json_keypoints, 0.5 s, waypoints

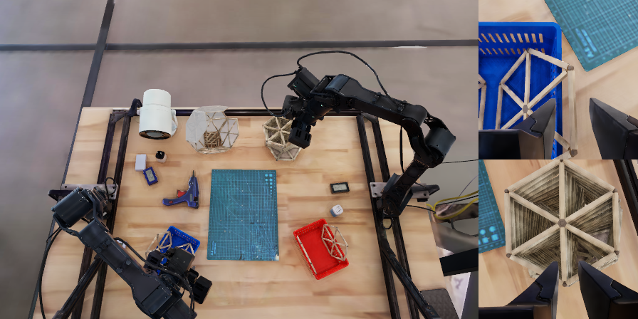R 221 -159 158, 10 33 -94, 95 -30 -1, 15. L -188 163 74, 43 -26 -87, -48 -88 3, 24. Camera -305 15 1054, 42 0 -91, -1 -100 0
{"right": {"points": [208.8, -198.4, 270.8, 204.1, -153.9, 158.1, 237.2, -164.5, 157.9]}, "left": {"points": [-238.8, 194.0, 178.2, -198.2, 143.8, 74.7, -177.1, 182.8, 73.5]}}

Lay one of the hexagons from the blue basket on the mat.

{"right": {"points": [208.7, -198.1, 270.9, 203.7, -153.5, 158.2, 237.7, -164.4, 158.0]}, "left": {"points": [-239.0, 193.1, 175.0, -191.9, 154.3, 71.2, -182.4, 171.9, 70.9]}}
